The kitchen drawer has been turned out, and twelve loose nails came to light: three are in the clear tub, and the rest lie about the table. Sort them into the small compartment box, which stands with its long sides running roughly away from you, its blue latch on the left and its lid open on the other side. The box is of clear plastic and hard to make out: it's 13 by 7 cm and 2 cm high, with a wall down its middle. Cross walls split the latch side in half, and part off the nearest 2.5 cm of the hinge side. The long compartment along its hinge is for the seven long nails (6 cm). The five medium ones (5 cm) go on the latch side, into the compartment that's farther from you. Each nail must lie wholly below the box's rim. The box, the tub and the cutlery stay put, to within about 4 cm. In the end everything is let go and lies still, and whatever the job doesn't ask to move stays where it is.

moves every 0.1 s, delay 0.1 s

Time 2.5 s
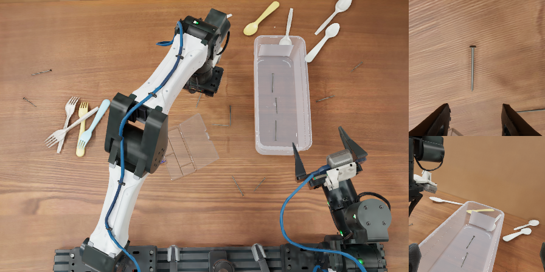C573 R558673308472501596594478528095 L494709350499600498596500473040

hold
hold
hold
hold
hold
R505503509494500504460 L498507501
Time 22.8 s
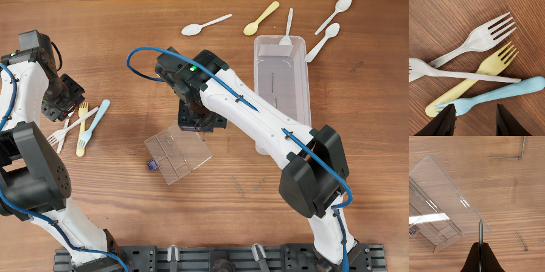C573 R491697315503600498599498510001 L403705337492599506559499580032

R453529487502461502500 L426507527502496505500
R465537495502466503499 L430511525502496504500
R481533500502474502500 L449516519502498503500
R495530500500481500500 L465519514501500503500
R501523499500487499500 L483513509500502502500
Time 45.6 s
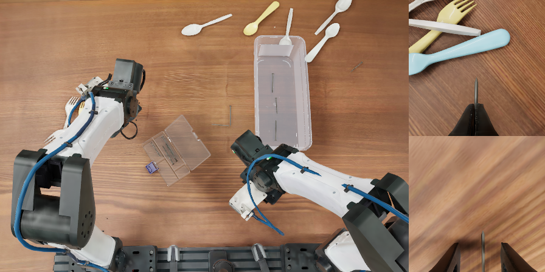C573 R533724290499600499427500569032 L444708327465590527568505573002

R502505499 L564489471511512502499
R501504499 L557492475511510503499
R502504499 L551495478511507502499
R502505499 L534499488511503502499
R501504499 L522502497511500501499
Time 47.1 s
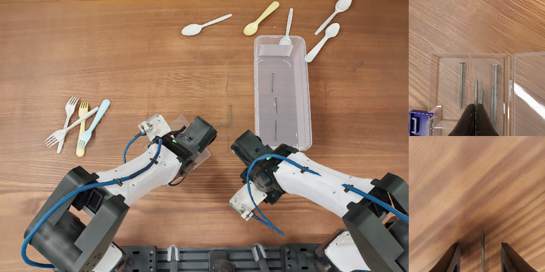C573 R533724290499600499427500569032 L470716311469586540581502558002

R502504499 L502493506504500500499
R501504499 L503494505
R502504499 L504495504
R502505499 L504495503
R501504499 L504496503
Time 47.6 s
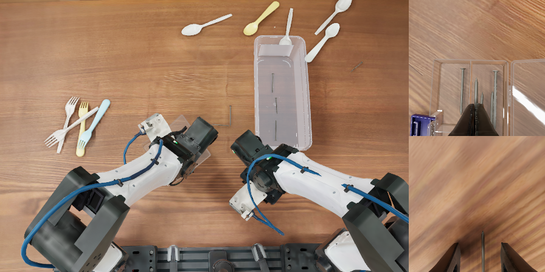C573 R533724290499600499427500569032 L470715312468585542581502559002

R502504499 L503496503
R502505499 L502498502
R502505499 L502499502
R502504499
R502505499
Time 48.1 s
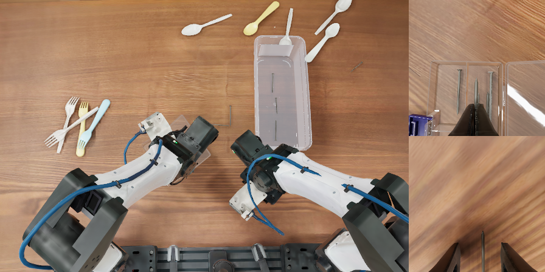C573 R533724290499600499427500569032 L471714313469585543581500559002

R502504499
R502504499
R502504499 L501505499
R502505499 L501509500
R502504499 L500512498
R502504499 L498516496497501501499
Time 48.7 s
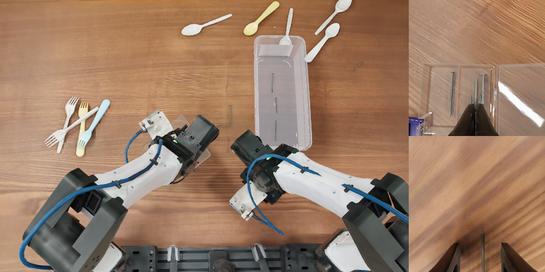C573 R533724290499600499427500569032 L472714315471584546581496558002

R502505499 L497518493496501502499
R501505499 L495519491495501503499
R502504499 L494518489494501504499
R502504499 L493516488494501504499
R502505499 L493514489495501503499
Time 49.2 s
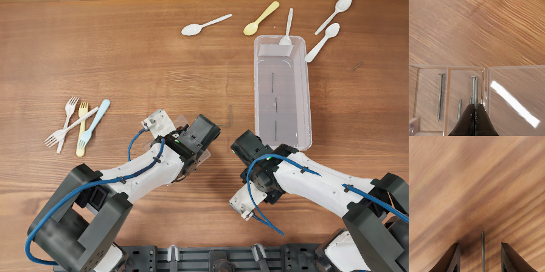C573 R533724290499600499427500569032 L473716316472584546581495558002

R501504499 L493513489495501503499
R502504499 L493513489495501503514
R502504499 L493513488495501504509
R502504499 L494506489495501503500
R502505499 L496496492496501502500
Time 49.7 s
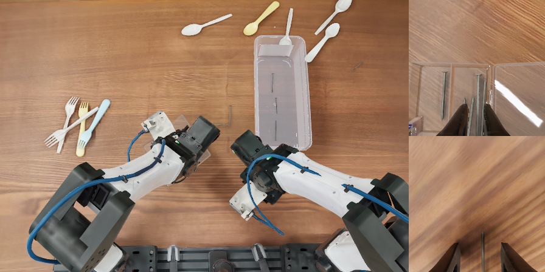C573 R533724290499600499427500569032 L472717314471585544581498558010

R502504499 L497482496
R502505499 L500469501
R502505499 L497462504499500494500
R502505499 L492461505497500490500
R502504499 L475472497490499486500
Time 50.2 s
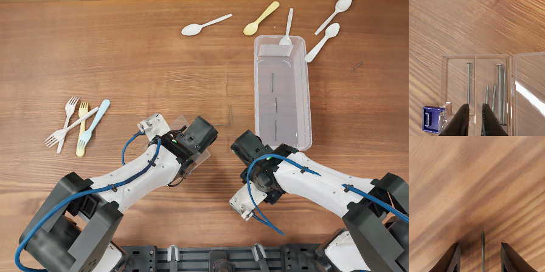C573 R533724290499600499427500569032 L468710310470588537582504557010

R502504499 L464483491485500483500
R501504499 L467498490484502483500
R502505499 L475511487484504484500
R502504499 L488525487486506488500
R502505499 L496531490489505490500
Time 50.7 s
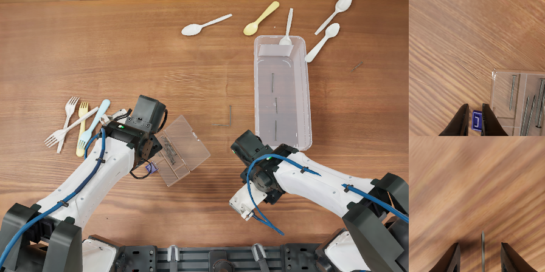C573 R533724290499600499427500569032 L454710307485597518580501560010

R502505499 L501531494493504493500
R502504499 L500526494495502496500
R502504499 L499519496497501498500
R502504499 L498515496
R502504499 L500509500
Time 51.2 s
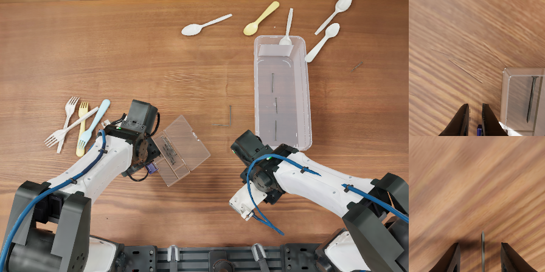C573 R533724290499600499427500569032 L455720306490599513582501557010

R502505499 L503505503
R502504499 L506502507
R502505499 L509499512501500498500
R502504499 L513496518502503498500
R502504499 L515494521503505498500
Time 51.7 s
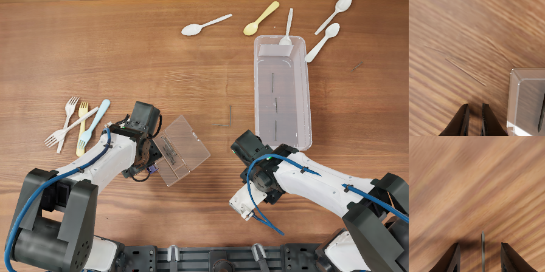C573 R533724290499600499427500569032 L456722306489599510583503555010

R502505499 L515494521503507498500
R502505499 L515494520503508498500
R502504499 L514494519503509498500
R502504499 L514494519503509498500
R502504499 L513495518502508498500
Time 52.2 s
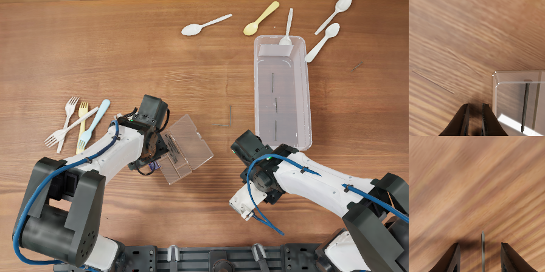C573 R533724290499600499427500569032 L459722310491599511588503547010

R502504499 L513495518502507498500
R502505499 L511495515502505498500
R502504499 L508494511502503498500
R502505499 L506494509502501497500
R502505499 L506494509502501497500
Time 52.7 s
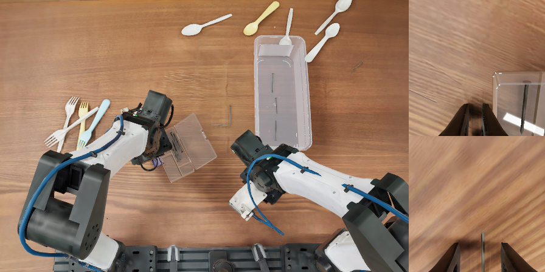C573 R533724290499600499427500569032 L461722312491599512591503542010

R502505499 L506494509502500498500
R502504499 L505494509503500498500
R502505499 L504496507
R502504499 L503498504
R502504499 L502498504
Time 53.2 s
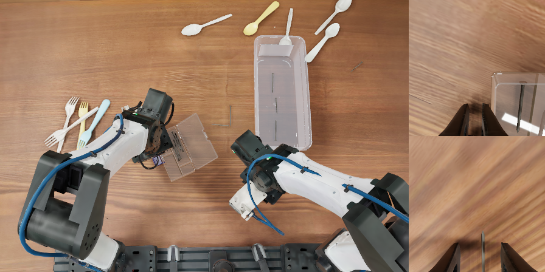C573 R533724290499600499427500569032 L462721314493599513591501542010

R502505499 L501498503
R502504499
R502504499
R502505499
R502505499
R502504499
R502505499499500499469 L493490497
R502505499499500499469 L486480494
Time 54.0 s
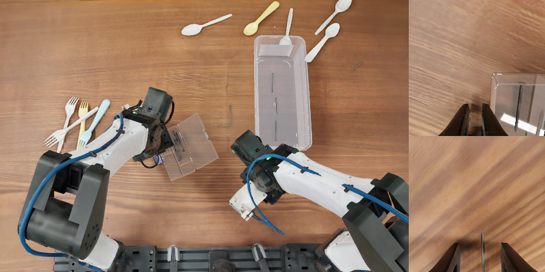C573 R534724289500600497427502569011 L462721314493599514591500542010

R498505502500500500489 L479461492500501500500
R499505500 L475446493501503500500
R499505501 L472444495503506499500
R499505501 L470448495504509499500
R499492501 L460459488502512500500
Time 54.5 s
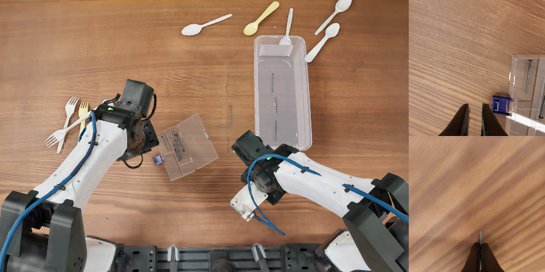C573 R534724289499600498427501569001 L453702310494599514592500539010

R499479501 L453466483501514500500
R492458505 L445474479501516500540
R480439515504500503500 L442478477501518500540
R460437527507502505500 L453485480501517500529
R449444530506503505500 L465489484500516500511
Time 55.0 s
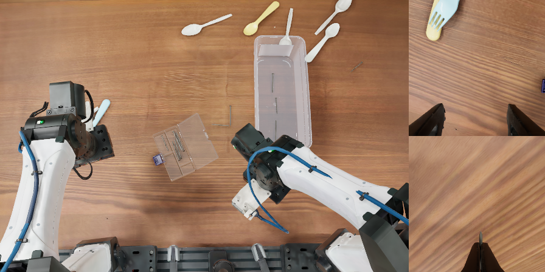C573 R532710290502600495427505568001 L430692302495599514595500530055

R441460530504516503500 L483493491500513500505
R439473528502528501500 L493495495501509500500
R442483525502541501500 L498497497501506499500
R447487522502549501500 L498497497
R451490520502554501500 L498497497
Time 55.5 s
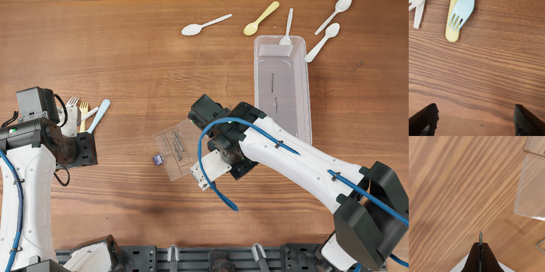C573 R510700302500600497450503587001 L426691301497599514598500519060

R451492520502556501500 L498497497
R451495519502557501500 L499497498
R451496519502558502500 L499498499
R451499519502558502500
R451500519502558502500
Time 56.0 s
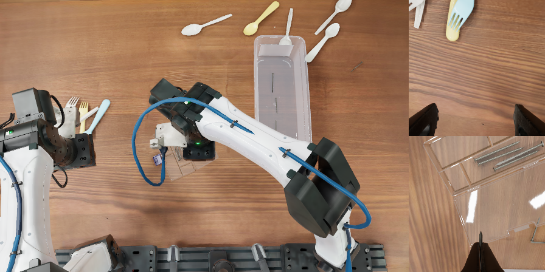C573 R493701310499600499515501599001 L426690300498599515598499519060

R451504517502558502500
R452507516502557503500
R455514515502557503500
R459519514501556503500
R470523508500547502500
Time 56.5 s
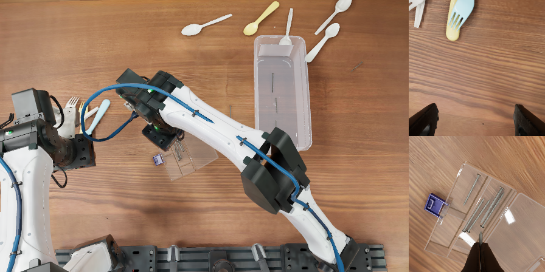C573 R476707318498600501574501568001 L426690300498599515598499519060

R480525503500538500500
R488519499500526499500
R489512499500518499500
R489504500501510500500
R489499500502506501500
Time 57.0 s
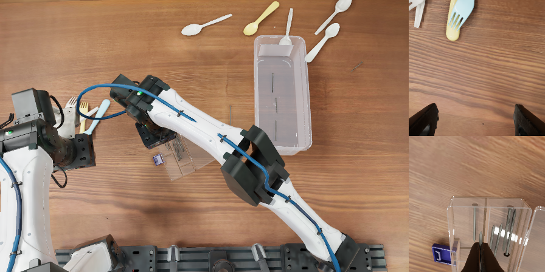C573 R473716319501600499592499540001 L426690300498599515598499519060

R491497499502503501500
R492496498
R492496498
R492496498
R494498497
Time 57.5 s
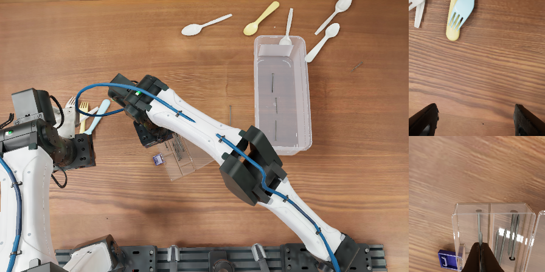C573 R471716319500600500592500538001 L426690300498599515598499519060

R497500498
hold
hold
hold
hold
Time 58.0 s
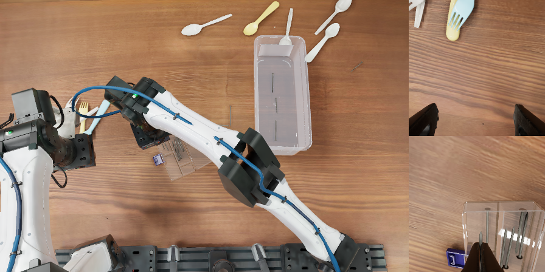C573 R470716318500600500593500538001 L426690300498599515598499519060

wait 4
R501505501
R501510501
R503513499
R505517498499501498500
R506516497
R505514499
R505513498
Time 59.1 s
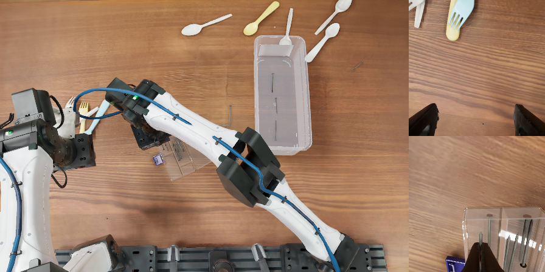C573 R470718319499600501593501538001 L426690300498599515598499519060

R505511498
R505510498
R505509498
R505509498
R505509498
R504507499500500499514
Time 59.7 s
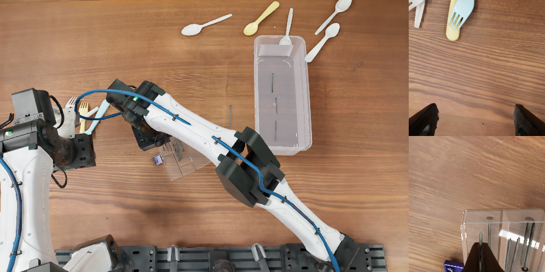C573 R471720318500600500593500537001 L426690300498599515598499519060

R503504500500500499509
R502490500502500502505
R500476502505501506500
R501451503506503507500
R500424504508504509500
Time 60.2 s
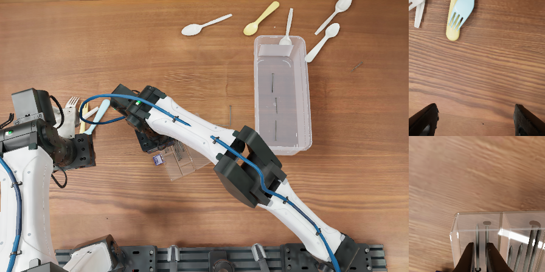C573 R472722317500600500593500537009 L426690300498599515598499519060

R509409511509508508500
R518404518509511506500
R535415528510515505523
R550429537511518504523
R568448539509520501511
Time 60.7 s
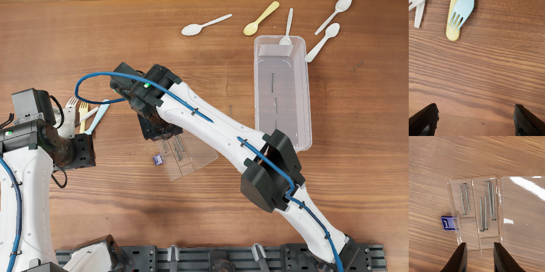C573 R481695321497600507597501524031 L426690300498599515598499519060

R578464536507520497500
R580478533505520495500
R579485532505519495500
R578486531505518496500
R578485532506518496500
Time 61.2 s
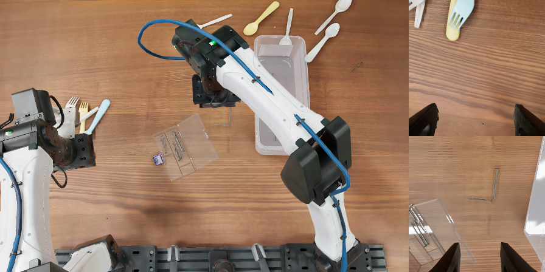C573 R514690335508599507600493495032 L426690300498599515598499519060

R578483533507517497500
R577484533508516497500
R578484532508515497500
R578484530508514497500
R578485530509514497500
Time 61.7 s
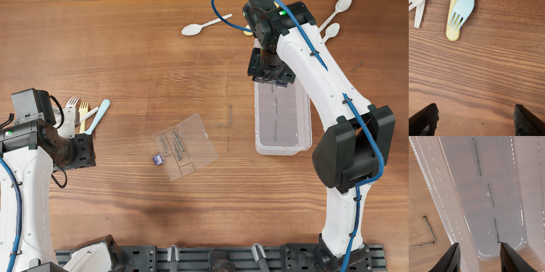C573 R546690348514599508594489467032 L426690300498599515598499519060

R577485531510514497500
R576486532510514497500
R576487535510514497500
R576495538510514498500
R576504536509514498500
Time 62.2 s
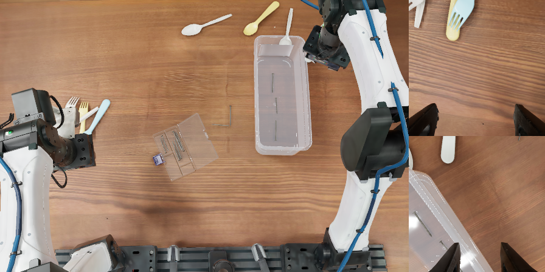C573 R578689361519597514582492444032 L426690300498599515598499519060

R571518533509514498500
R566527531509514497500
R550540523508512498500
R538548518507512498500
R521544505504509499500
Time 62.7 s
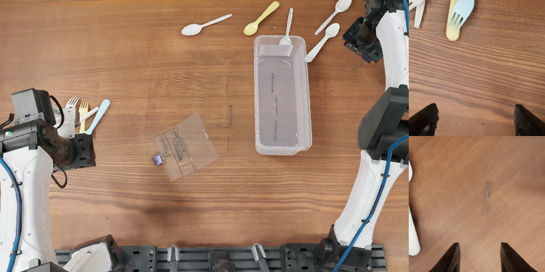C573 R603703373524594523569500428032 L426690300498599515598499519060

R511541497500507500500
R504524496499504500500
R504509498500503499500
R505501500
R505499500
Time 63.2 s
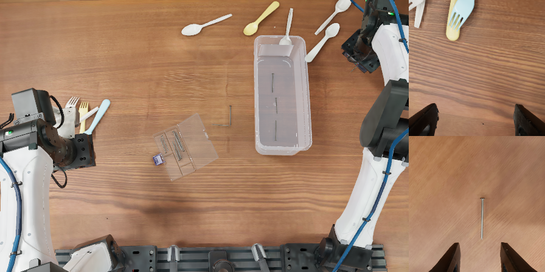C573 R605714373525594521565500424032 L426690300498599515598499519060

R504499500
R504499499
R504499499
R503499499
R501497500
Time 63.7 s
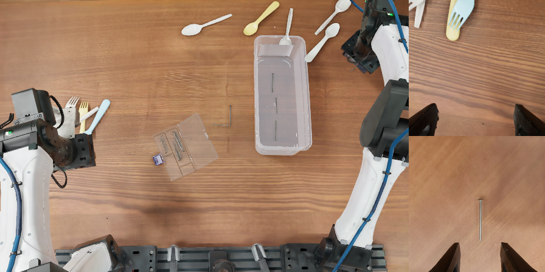C573 R605715373526594521564499424032 L426690300498599515598499519060

R500498501
R500498501
R500498500
R500498501
R500498500
R500498500
R500498501
R500498501
R500497501
R500498501
R500498501
R500498501
R500498501
R500498501
R500498501
R500498501
R505503504498499502500
R509510506496499505500
R508516509496498506500
R506527505495497507500
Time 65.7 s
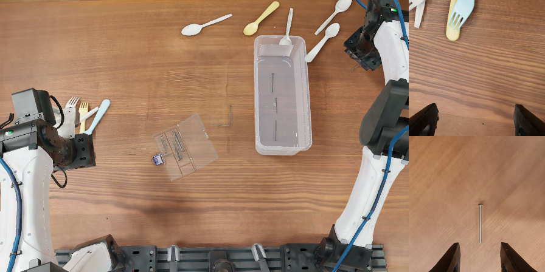C573 R608713374525595520563499423032 L426690300498599515598499519060

R501529502495496506500
R496525502497496505500
R495520502498496504500
R496517502499497503500
R497519502499497502500
